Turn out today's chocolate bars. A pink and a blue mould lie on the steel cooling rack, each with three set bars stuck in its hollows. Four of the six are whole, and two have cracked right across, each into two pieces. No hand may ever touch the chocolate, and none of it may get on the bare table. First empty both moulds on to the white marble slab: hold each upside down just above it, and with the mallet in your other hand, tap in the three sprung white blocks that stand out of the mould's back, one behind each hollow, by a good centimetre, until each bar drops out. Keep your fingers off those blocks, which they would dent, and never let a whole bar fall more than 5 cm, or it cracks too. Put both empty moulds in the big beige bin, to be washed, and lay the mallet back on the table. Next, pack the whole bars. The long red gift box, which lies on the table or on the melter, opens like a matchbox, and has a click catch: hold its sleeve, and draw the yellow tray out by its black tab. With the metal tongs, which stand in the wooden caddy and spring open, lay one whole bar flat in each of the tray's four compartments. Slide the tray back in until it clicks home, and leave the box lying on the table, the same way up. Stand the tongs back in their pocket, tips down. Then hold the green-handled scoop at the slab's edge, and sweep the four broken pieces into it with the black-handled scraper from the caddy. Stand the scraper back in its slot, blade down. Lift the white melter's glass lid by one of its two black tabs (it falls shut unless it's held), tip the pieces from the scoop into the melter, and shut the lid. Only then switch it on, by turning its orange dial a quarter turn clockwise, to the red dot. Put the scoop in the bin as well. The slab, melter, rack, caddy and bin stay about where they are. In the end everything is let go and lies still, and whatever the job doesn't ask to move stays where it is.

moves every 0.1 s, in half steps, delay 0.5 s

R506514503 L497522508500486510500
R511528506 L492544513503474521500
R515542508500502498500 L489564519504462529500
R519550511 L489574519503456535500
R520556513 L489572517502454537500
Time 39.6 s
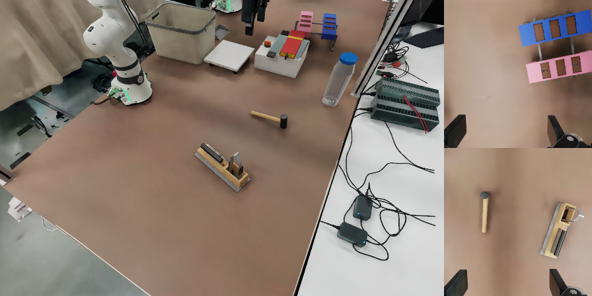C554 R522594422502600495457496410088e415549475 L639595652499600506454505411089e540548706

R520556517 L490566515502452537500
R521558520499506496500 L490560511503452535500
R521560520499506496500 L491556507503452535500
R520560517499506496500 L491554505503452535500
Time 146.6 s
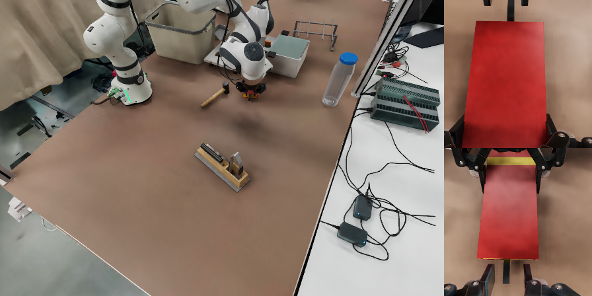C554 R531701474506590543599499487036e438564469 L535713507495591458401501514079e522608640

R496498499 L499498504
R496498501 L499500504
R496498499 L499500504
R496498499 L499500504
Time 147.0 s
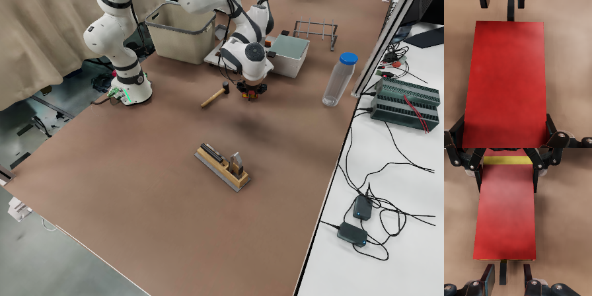C554 R531702474506590543599500486036e439564469 L535713507495591458401501514079e522608640

R496498499 L499500504
R492508499 L499500504
R488518498500504502500 L499500504
R488528498
R488536500
R492534501
R496530499
R500522500
R502514500
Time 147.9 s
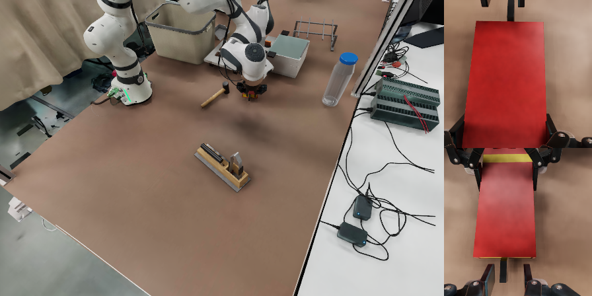C554 R531702474506590543599500485036e439565469 L535713507495591458401501514079e522608640

R502510500
R504508501
R504506501
R502506502
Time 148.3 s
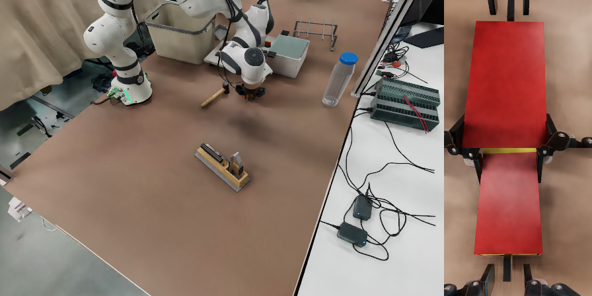C554 R530706474505590543599502484036e441566468 L535713507495591458401501514079e522607640

R499504504501500496464
R497502504500498498464
R497500504500498498467
R498498502500498498477
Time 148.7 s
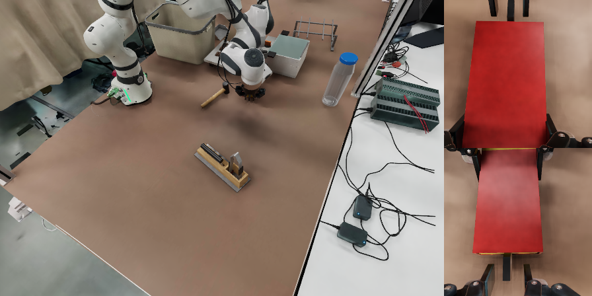C554 R530707474505590542599502484036e441567468 L535713507495591458401501514079e522607640

R498498500500498498487
R498498500500498498491
R498498500500498500491
R498496500500498500491
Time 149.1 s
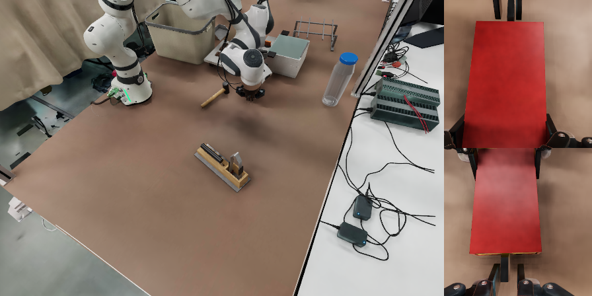C554 R530708474506591542599501483018e442567468 L535713507495591458401501514079e522607640

hold
hold
hold
hold
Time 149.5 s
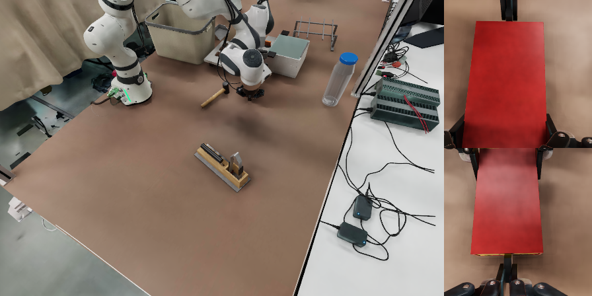C554 R530708474507591542599500484009e441567468 L535713508495591458401500513079e522607640

R498498498
R497498495496500501491
R498498490493500503491
R496498485490500502491
R495498479485500504491
R494500471481502503491
R493502465479504505491
R491502456475504506491
R491504444475506506491
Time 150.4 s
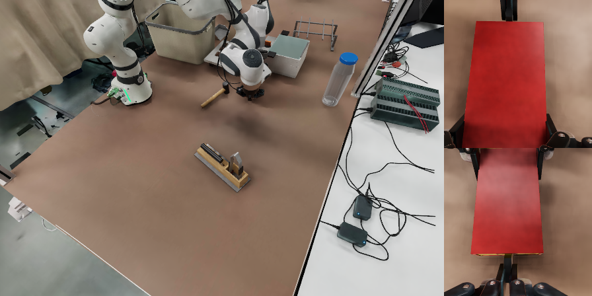C554 R530708474507591542599500485009e441567468 L535713508495591458401500513079e522607640

R490504434473506506491
R488504421477506504491 L502504502
R488504419481506503491
R486502419486506502491
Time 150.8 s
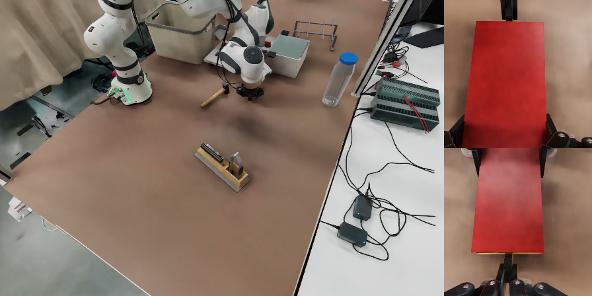C554 R530707473505592538599500487009e441566469 L535713507495591458401501513079e522607640

R487502417490506502491
R487502415491504503491
R488500411494504501491
R490500409
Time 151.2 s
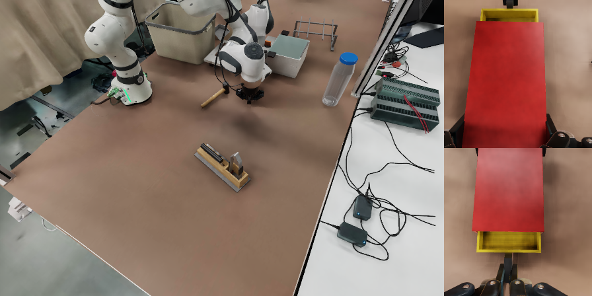C554 R529708466504595530599500487009e441565470 L535713507495591458401500513079e522607640

R492500410
R494500412
R493502414
R493504416
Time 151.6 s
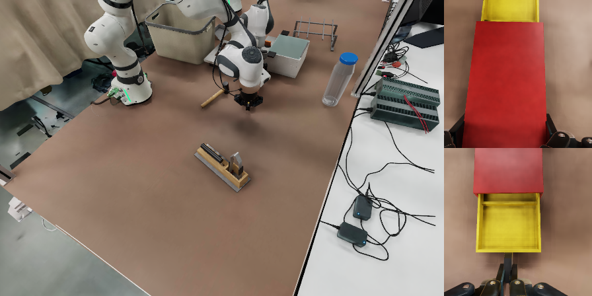C554 R526708456504596526599500485009e440565468 L535713508495591458401500514079e522607640

R495506416501498506491
R498508433501498506491
R499510439501498506491
R500512447501498506491
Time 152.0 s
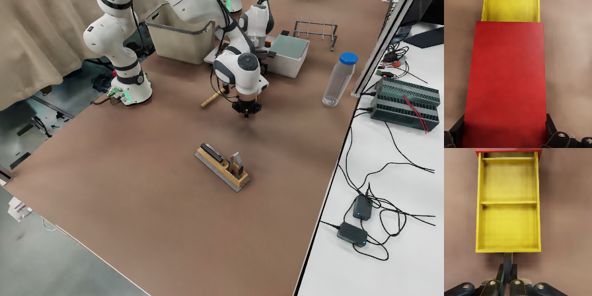C554 R524708444506597525599498483009e438565465 L535713508495591458401501514079e522607640

R502512452499498506491
R502510462499498506491
R501510466499498506491
R501510468501498506491
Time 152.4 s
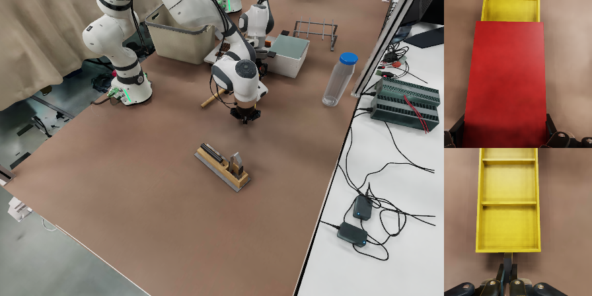C554 R522707433506597525599498483009e438566461 L535713508495591458401501514079e522607640

R501510468501498506491
R501510466501498506491
R500510472
R500510472
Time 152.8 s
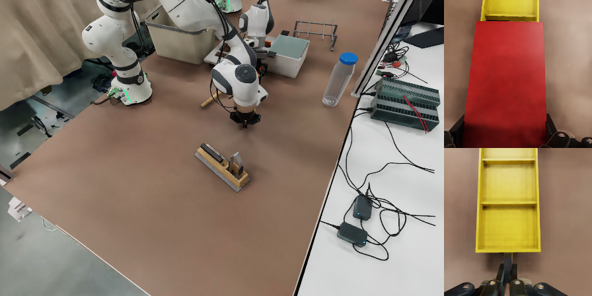C554 R522707428506597524599498484009e438567459 L535713508495591458401500514079e522607640

R500510472
R500508474
R501508478
R503508482
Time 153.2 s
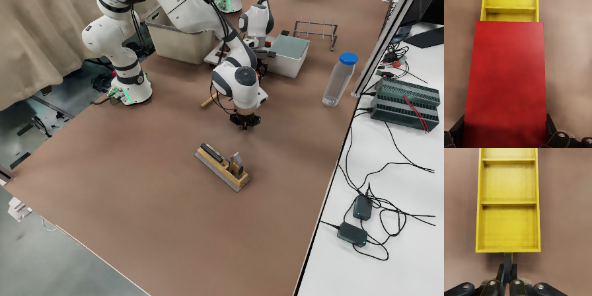C554 R521707425506597525599498484009e438568458 L535713508495591458401500514079e522607640

R502510486
R502510486
R502510486
R504508488
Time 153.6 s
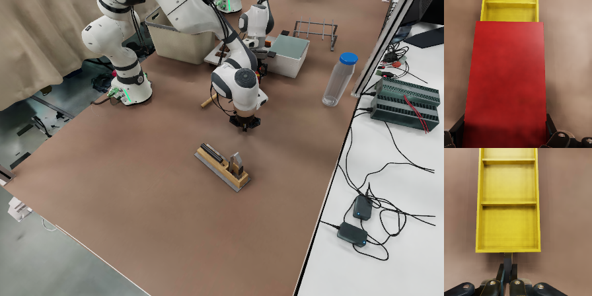C554 R521707423506597525599498484009e438569457 L535713508495591458401500514079e522607640

R503508492
R503506496
hold
hold
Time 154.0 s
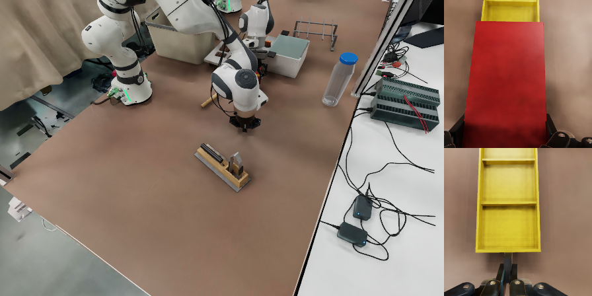C554 R521707423505597525599499485009e438569457 L535713508495591458401500514079e522607640

hold
hold
hold
hold
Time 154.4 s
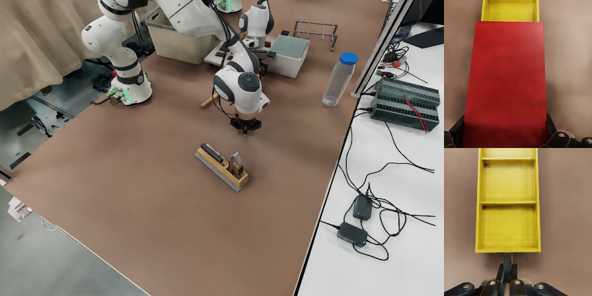C554 R521708421504597525599500485009e439571456 L535713508495591458401500514079e522607640

hold
hold
hold
hold
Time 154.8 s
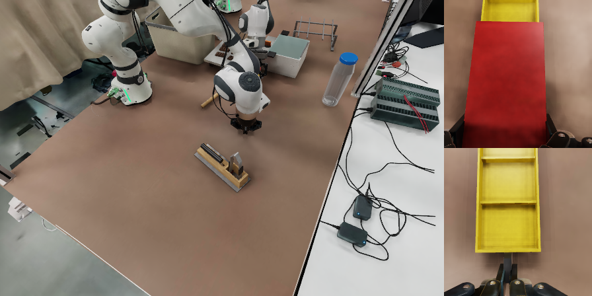C554 R521709421503597525599501485009e440571456 L535713508495591458401500514079e522607640

R498504500 L498504500
R498510498 L498508500
R499516496 L498512500
R499522496 L498518500
R499522494 L500518498
R501522494 L500516498
R503516492 L503512496
R505514493 L503510496
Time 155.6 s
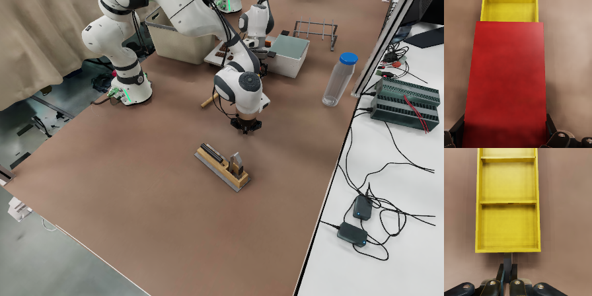C554 R521709421503597525599501485009e440571456 L535713508495591458401500514079e522607640

R507510493499500496517 L505506497498500498514
R507508493499500496517 L505504497498500498511
R507508493499500496517 L505504497498498498511
R507508493499500496508 L504504499500498498505
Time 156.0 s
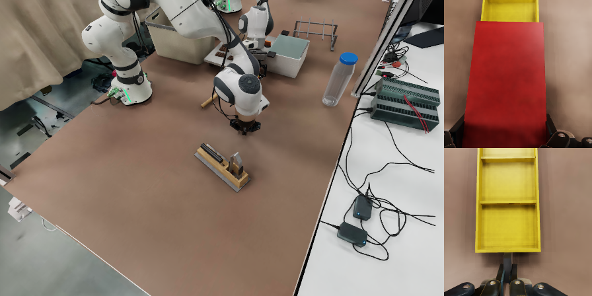C554 R520711421502597525599502485009e440572456 L535715508494591459401500514079e522608640

R505508495 L504508501
R503506496 L504508501
R502504498 L504506501
L502504500
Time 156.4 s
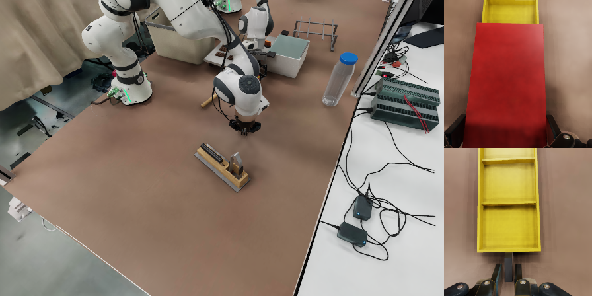C554 R520711421502597525599502484022e441572455 L535715508494591459401500514087e522609640

R504498503
R503498505
R503498505
R502480498 L499490504
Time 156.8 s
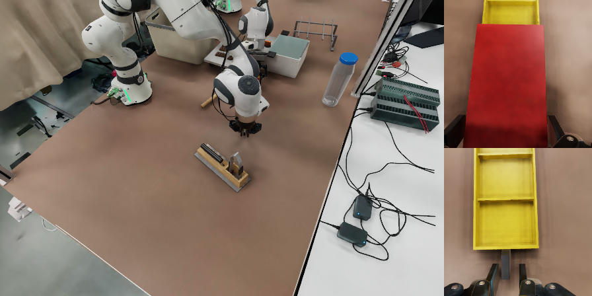C554 R521712420503597524599501484026e441573455 L535716507494591459401500514089e522609640

R501462492 L501482508
R497434479493506503500 L500464510
R491410470489510508500 L500446510
R481400453479520515540 L506414513
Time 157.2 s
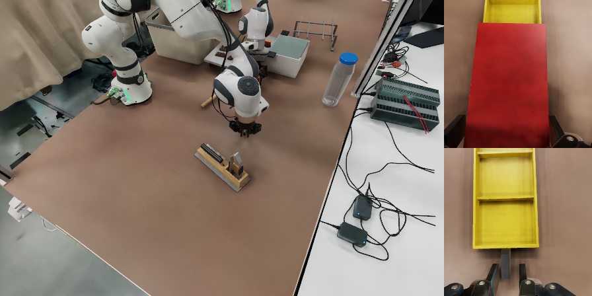C554 R521713420503597524599501484026e441573455 L535716507495591459401501514089e522610640

R471400437470526524540 L511390520
R469416437468528525540 L525388534510502500500
R471432441468528523534 L535394548514502500500
R474446449472526522524 L542410555516502502500
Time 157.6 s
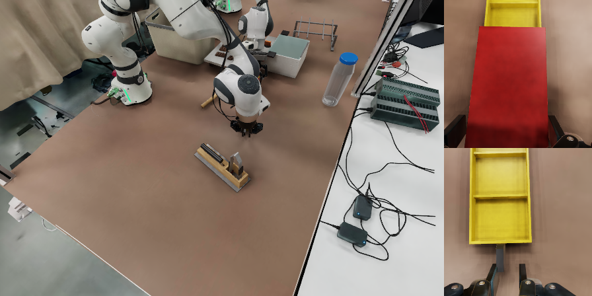C554 R523709418505597523599498484026e440572455 L535714506495591458401501513089e522609640

R474452447472526522515 L551422563514502502500
R474450445472526522505 L556432568514502502500
R476450446472526522500 L554440569514504502500
R478446444472526522500 L552444579512506500500
